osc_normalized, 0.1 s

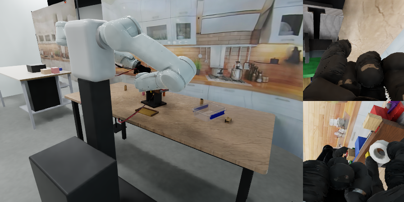R 376 -85 186, 84 -22 -49, -33 -93 -15, 27, tips -8 -130 193, -11 -169 192, 6 -121 124, 17 -127 123, 27 -118 106. L 534 73 165, -14 -30 -94, 52 -83 19, 0, tips 14 133 187, -3 142 192, 3 115 136, 20 117 137, 34 114 113. Camera -528 -766 485, 75 57 -34, 60 -80 0

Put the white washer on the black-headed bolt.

[0.000, 0.051, -0.006, -0.102, -0.030, 0.033, 1.00, 0.000, 0.000, 0.000, 0.000, 0.000, 0.000, 0.000, 0.000, 0.000, 0.000, 0.000, 0.000, 0.000, 0.000, 0.000, 0.000, 0.000, 0.000, 0.000, 0.000, 0.000, 1.00, 0.000, 0.000, 0.000, 0.000, 0.000, 0.000, 0.000, 0.000, 0.000, 0.000, 0.000, 0.000, 0.000, 0.000, 0.000]
